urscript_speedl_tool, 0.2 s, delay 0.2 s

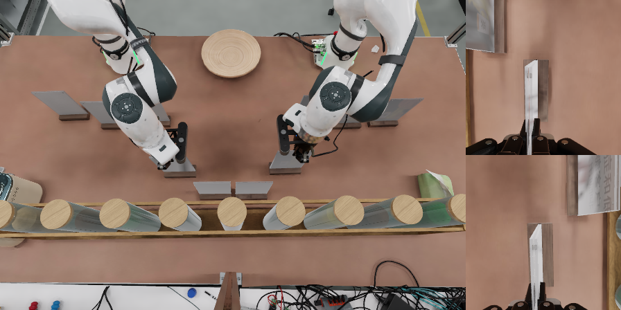R -222 834 299, 4 100 0, 1 0 -100, 7. L 223 834 322, -3 100 0, -4 0 100, 7. Camera 1046, 0 94 35, 100 0 0

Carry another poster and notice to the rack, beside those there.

speedl(in_tool([0.001, 0.077, 0.012, 0.01, 0.00, 0.00]), a=5) # right
rq_move(254) # right
speedl(in_tool([-0.002, -0.089, 0.010, -0.02, -0.01, 0.00]), a=5) # left
rq_move(255) # left
